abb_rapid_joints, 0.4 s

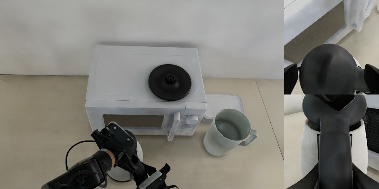R joints 66 90 -16 33 -59 -11, 227 -23 167, 76 60 -25, 62 -78 -1, 30. L joints -56 81 -64 27 41 -24, 277 22 260, 60 -32 -73, -64 -74 -20, 88. Camera -2 -1 981, 54 -5 -84, -2 -100 4
T_ROB_R: MoveAbsJ [65.7,89.8,-16.3,33.2,-58.8,-11.4], vmax, fine, tool0;
T_ROB_R: g_MoveTo 30.0;
T_ROB_L: MoveAbsJ [-55.7,81.1,-63.9,27.4,40.5,-24.4], vmax, fine, tool0;
T_ROB_L: g_MoveTo 87.9;

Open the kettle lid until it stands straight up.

T_ROB_R: MoveAbsJ [64.9,88.8,-17.8,33.3,-55.1,-13.2], vmax, fine, tool0;
T_ROB_R: g_MoveTo 0.0;
T_ROB_L: MoveAbsJ [-58.4,80.2,-68.6,30.7,45.7,-23.7], vmax, fine, tool0;
T_ROB_L: g_MoveTo 87.2;
